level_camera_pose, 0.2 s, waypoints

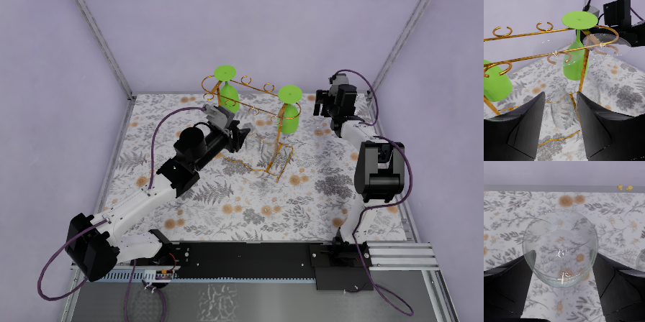R 327 792 721, -2 41 91, 100 -1 3, 70. L -5 621 482, 67 -3 74, 74 -1 -67, 40. Camera 940, -1 86 50, 100 1 0
R582698430498541591600499503070 L499655371567497574574499433040

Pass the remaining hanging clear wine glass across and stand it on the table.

R583697431501539592600500499058 L498658371566499575575500434040
